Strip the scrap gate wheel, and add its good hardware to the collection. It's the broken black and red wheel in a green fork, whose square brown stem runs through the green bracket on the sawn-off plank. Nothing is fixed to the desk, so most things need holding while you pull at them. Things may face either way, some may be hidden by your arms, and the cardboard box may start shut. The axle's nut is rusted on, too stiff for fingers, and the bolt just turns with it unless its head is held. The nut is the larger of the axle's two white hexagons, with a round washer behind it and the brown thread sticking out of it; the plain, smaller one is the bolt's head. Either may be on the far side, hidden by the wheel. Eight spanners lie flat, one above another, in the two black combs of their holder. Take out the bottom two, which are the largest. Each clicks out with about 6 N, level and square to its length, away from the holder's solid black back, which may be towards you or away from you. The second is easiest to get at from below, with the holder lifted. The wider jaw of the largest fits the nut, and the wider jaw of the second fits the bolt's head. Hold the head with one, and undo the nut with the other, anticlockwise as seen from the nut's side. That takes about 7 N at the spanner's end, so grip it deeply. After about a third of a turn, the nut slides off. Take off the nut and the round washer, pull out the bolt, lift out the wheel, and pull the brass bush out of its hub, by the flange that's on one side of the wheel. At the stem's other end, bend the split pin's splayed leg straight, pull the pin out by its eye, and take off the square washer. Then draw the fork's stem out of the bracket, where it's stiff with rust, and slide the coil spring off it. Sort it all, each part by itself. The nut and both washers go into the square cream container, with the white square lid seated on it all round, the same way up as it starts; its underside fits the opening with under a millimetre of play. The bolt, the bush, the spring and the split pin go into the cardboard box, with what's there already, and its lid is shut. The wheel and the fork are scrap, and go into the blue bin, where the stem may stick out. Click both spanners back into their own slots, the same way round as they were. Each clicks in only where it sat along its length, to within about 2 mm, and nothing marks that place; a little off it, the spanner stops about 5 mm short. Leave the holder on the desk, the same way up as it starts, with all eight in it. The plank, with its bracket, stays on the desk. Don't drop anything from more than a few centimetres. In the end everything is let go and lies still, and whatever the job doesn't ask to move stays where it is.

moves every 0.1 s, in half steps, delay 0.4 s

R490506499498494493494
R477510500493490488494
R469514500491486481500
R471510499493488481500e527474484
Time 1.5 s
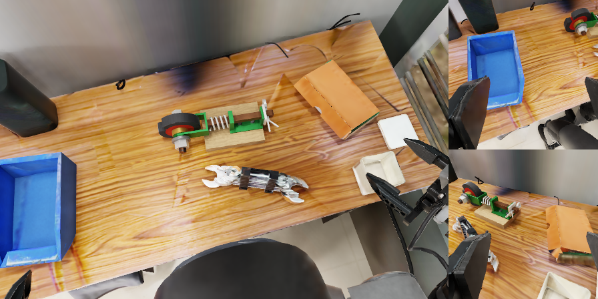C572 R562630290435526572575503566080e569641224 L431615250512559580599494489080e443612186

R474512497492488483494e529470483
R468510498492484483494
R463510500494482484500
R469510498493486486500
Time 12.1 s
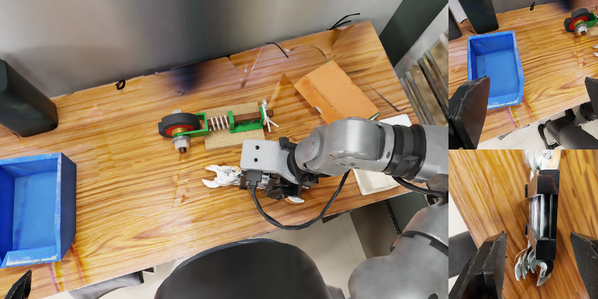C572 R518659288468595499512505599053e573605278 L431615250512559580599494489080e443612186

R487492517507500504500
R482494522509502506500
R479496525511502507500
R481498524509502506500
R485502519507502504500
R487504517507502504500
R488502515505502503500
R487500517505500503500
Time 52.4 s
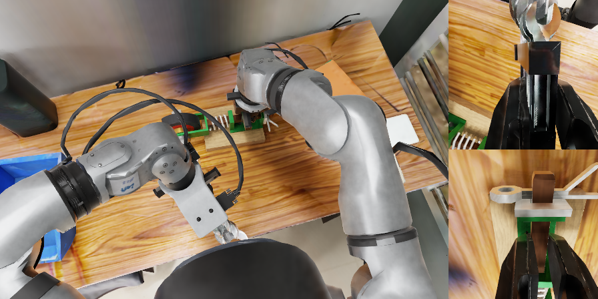C572 R514665320494600501517502401012e533593287 L493650276525595483416512447019e444594255

R499498496500504500490 L487464519525506469490
R500500492 L487464519523506469490
R499498481498514499490 L487466517522506471490
R500498471498520501490 L490466516522506473490
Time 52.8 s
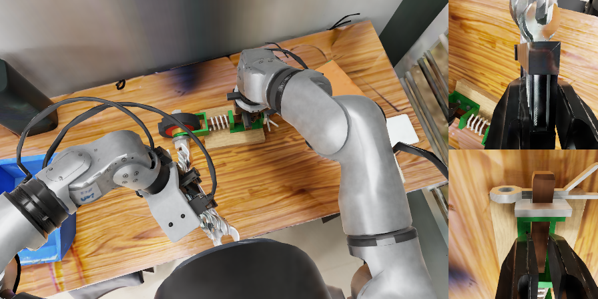C572 R514665320494600501517502401012e533592287 L489647277539592492418530451019e438595248

R500500461498524501490 L490466514521504475490
R497500458496522501490 L492466514519504474490
R493500455494520500490 L493466512519502474490
R492500452493520502490 L493466511519502474490
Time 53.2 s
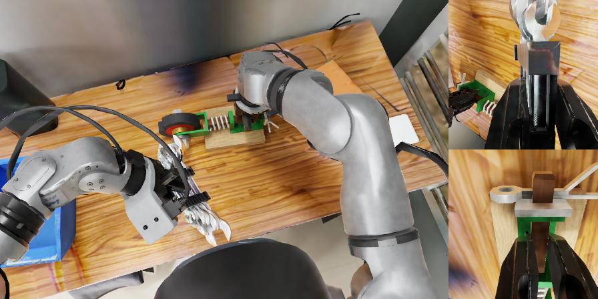C572 R514665319495600503513504401012e533591287 L486644278551586501422547458019e435597243

R491502448491522504490 L491464510522502473490
R489500447491520504490 L494464509520504472490
R489500447493520502490 L494466507520502472490
R488500445493520502490 L495466505522502473490
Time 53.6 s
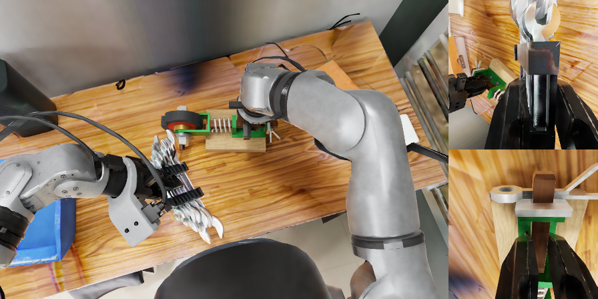C572 R516665315496600507498507400012e535588286 L483642279561579507427559464019e433598240

R488500445491522504490 L493466504522502473490
R488498445491522504490 L493464504522502473490
R490498445491522504490 L493464502522502473490
R488498445493520504490 L494464500522502473490
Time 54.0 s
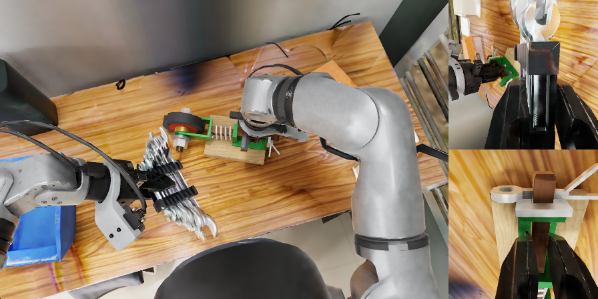C572 R516665309497600508485507401012e536586286 L480640279570571512434569470019e432600237

R487498447493520504490 L494466498522502473490
R487498447493522504490 L494464498522502473490
R487498457493514504490e512504501 L495466503518500480490
R485498457491516504490e512506503 L495464503518500478490
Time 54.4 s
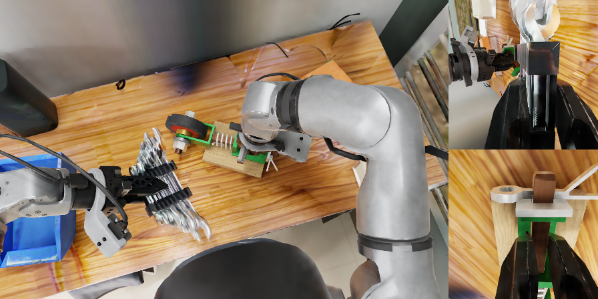C572 R516665303498600508471507404012e538584286 L478639278578561516443579478019e431603234

R483498456493518504490 L494464500519500474490
R480496449492522506490 L491466495522502473490
R481498447492522506490 L490466497523502475490
R479498449492524506490 L492462500524502473490
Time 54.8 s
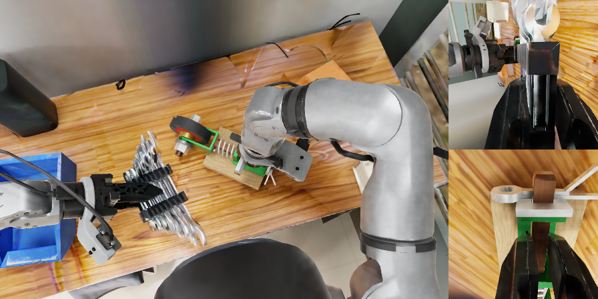C572 R516664297499600508460507409012e540584286 L477638276583552519450585485019e430606232

R476498450492524506490 L492462498524502471490
R472498449494526507490 L491462495525502469490e498502485
R473498453492522508490 L490464497524502473490e497494487
R471496453492522506490 L491468494522502473490
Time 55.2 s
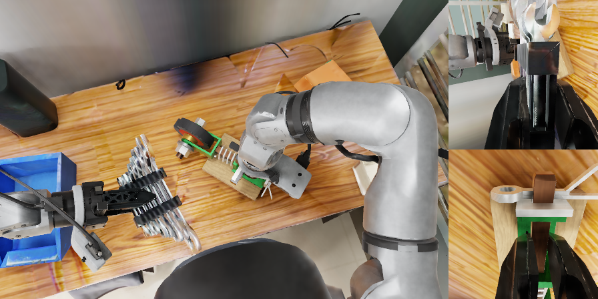C572 R516664292500600508448507415012e541584286 L474638274589541521460591492019e430609229

R469496454494522507490 L492474492520502472490
R467498454494526507490 L489472489522502471490
R468498458494522509490 L489468495523502475490
R468498458494522507490 L492468498518502480490
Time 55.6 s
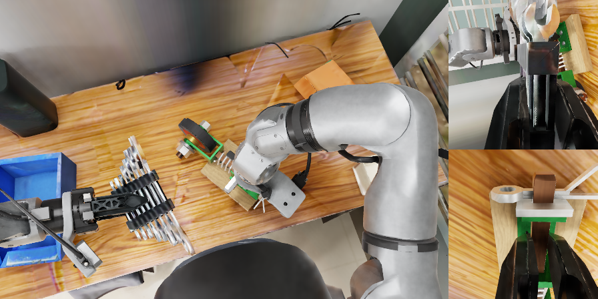C572 R514664286501600508436507424012e541584286 L473635272594527523472596502019e430610227

R470496459496522507490 L494472498514502485490
R468496458496524507490e493516504 L496474499512500485490
R470496459494522507490 L496478499510500486490
R468496465496520507490 L498476501509500488490
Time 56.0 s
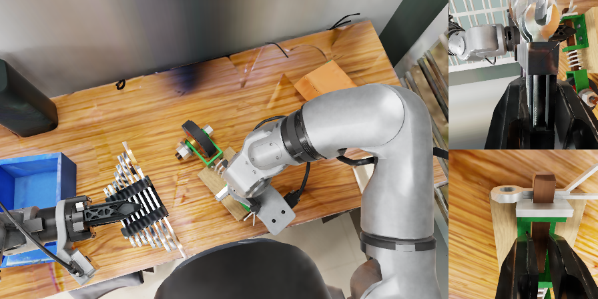C572 R511664281502600508426507434012e540585286 L471635270596514523483598510019e430612225

R470496465496518507490 L499476504507500489490
R472496466495516509490 L499478504506498491490
R475496469494514507490 L499478504505498491490
R477494471496512507490 L499478504506498491490
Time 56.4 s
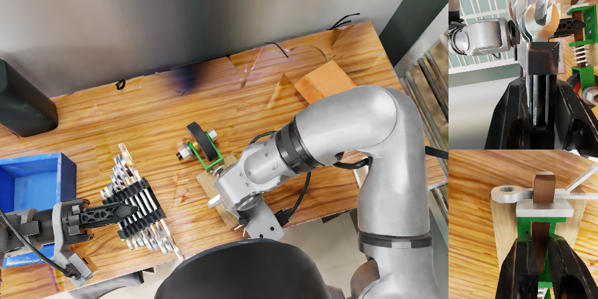C572 R509664277504600509417508445012e539587287 L470634269597510523487598514019e430612225

R476494473496512507490 L499476504506498491490
R478496473496508507490 L499476504506498491490
R479496478496508507490 L499476504505500491490
R479496478496508507490 L499476504505498491490
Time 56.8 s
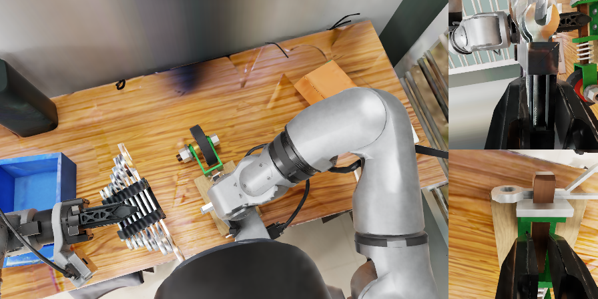C572 R506665273504600508412507454012e536588287 L470634269597509523487598514019e430613225

R480496476496508507490 L499478504505498491490
R480494476496506507490 L501478504506498491490
R480494476496506507490 L501478504506498491490
R480494476496506507490 L501478504506498491490
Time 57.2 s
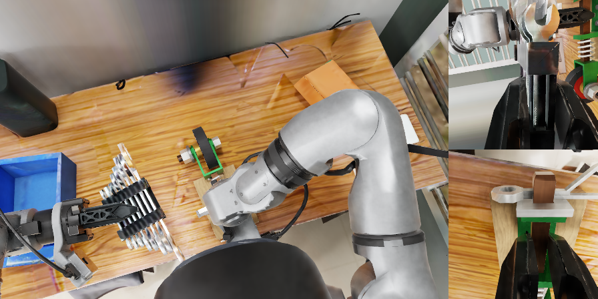C572 R505665271504600508409507460012e535589287 L470634269597509523487598514019e430613225

R480496476496508507490 L501476502505500491490
R481496476496508507490 L501476502505500491490
R481496476496508507490 L501476502505500491490
R481494476496506507490 L501476504506500491490
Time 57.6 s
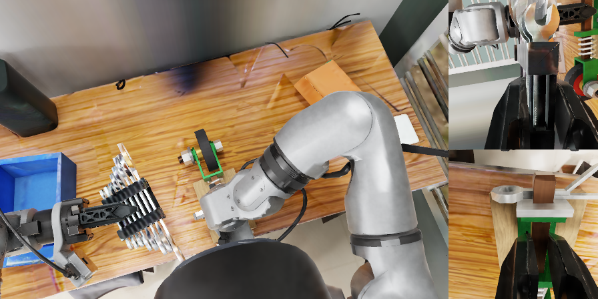C572 R504665269505600508407507465012e533590287 L470634269597510523487598514019e430613225

R481494478496506507490 L501476504506500491490
R484494481496502507490 L501476504506500491490
R486496484496500507490 L501476502506498491490
R487496486497498505490 L501476502505498489490
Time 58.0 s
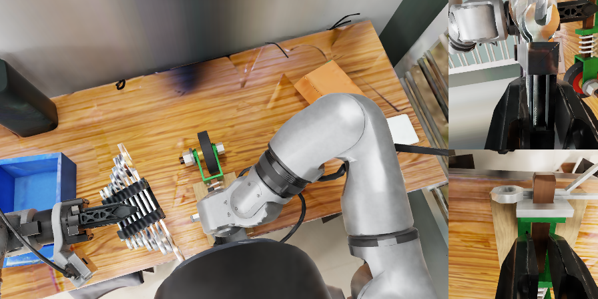C572 R503665268505600508405507470012e532590286 L470634269597510523487598514019e430613225

R485496486497498505490 L501478504505498491490
R487496486496498507490 L499484504504500493490
R487494486494498507490 L499484502504500493490
R487494486494498507490 L499486502503500495490
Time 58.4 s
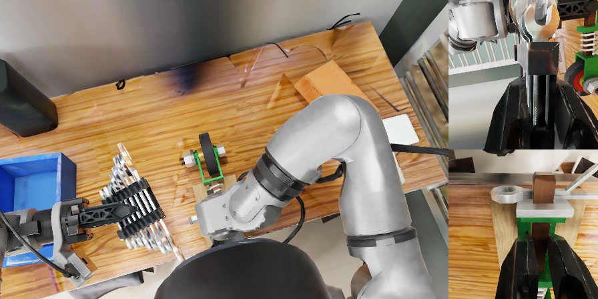C572 R502665267505600508404507473012e531591286 L470634269597509523488598515019e430613225

R487496488496498507490 L499488502
R487496488496498507490 L499488502
R487496486496498507490 L499488502
R486496484496498507490 L499488502
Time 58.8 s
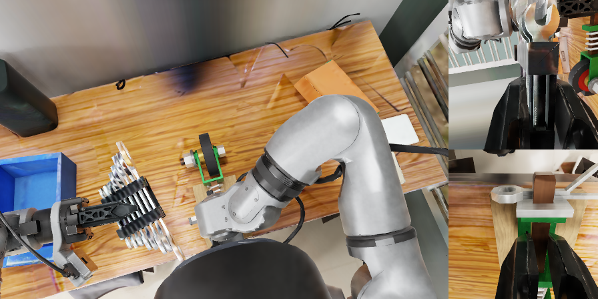C572 R502665267505600508404507473012e531591286 L470633270597507523489598515019e430613225

R487496480496498507490 L499488502
R486496476496498507490 L499488502
R486496474496498507490 L499492502
R486496474496498507490 L499494502
R486496476494498507490 L499494502
R486496476494498507490 L500494500
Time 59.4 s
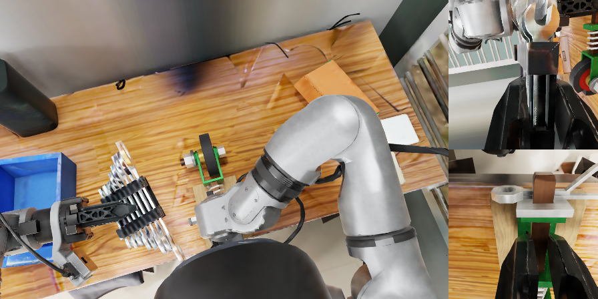C572 R502665266505600508404507473012e530591286 L470632270597506523490598516019e430612225

R486496474494498507490 L500494500
R487496472497498505490 L499494502
R489496470495498505490
R489496472494498507490
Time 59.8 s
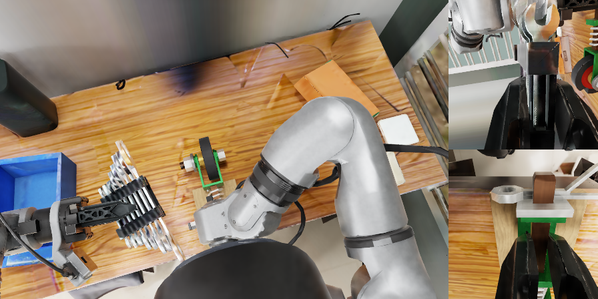C572 R502665265505600508404507474012e529592286 L470632270597506523490598516019e430612225

R491496473494498507490
R490496477496498507490
R489496478495498505490
R490496483495498505490
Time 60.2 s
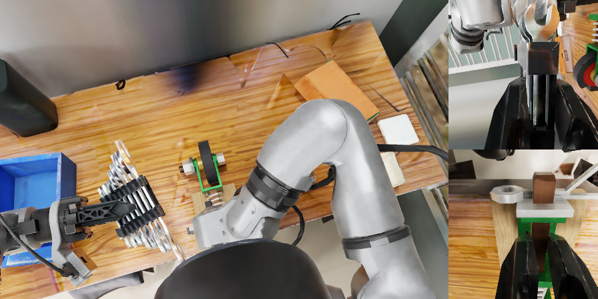C572 R502665263505600508404507474012e527592286 L470632270597506523490598516019e430612225

R490496485494498507490
R490496485496496507490
R489496487496496507490
R489496487496496507490
